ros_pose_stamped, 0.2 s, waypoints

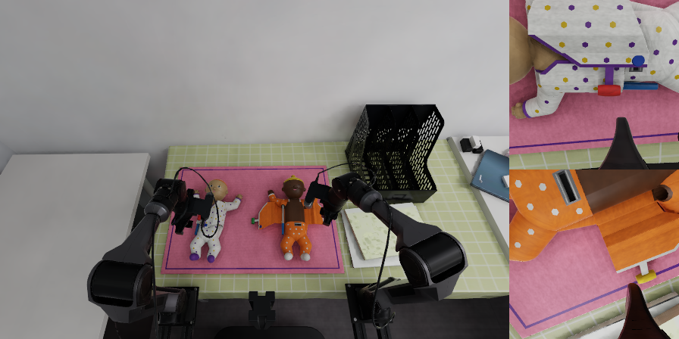R 264 -193 105, 8 3 -100, 91 -42 6, 33. L 242 262 120, 2 0 -100, -99 15 -2, 40. Camera -85 37 934, 53 1 -85, -2 -100 -2
right_pose: {position: {x: 0.2643, y: -0.1935, z: 0.1052}, orientation: {x: 0.841, y: 0.539, z: 0.041, w: 0.011}}
right_gripper: {position: 0.0328}
left_pose: {position: {x: 0.2422, y: 0.2620, z: 0.1198}, orientation: {x: -0.652, y: 0.758, z: -0.006, w: 0.010}}
left_gripper: {position: 0.0400}

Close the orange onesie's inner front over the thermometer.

right_pose: {position: {x: 0.2676, y: -0.2092, z: 0.0913}, orientation: {x: 0.794, y: 0.606, z: 0.043, w: -0.003}}
right_gripper: {position: 0.0351}
left_pose: {position: {x: 0.2421, y: 0.2621, z: 0.1198}, orientation: {x: -0.652, y: 0.758, z: -0.005, w: 0.011}}
left_gripper: {position: 0.0405}
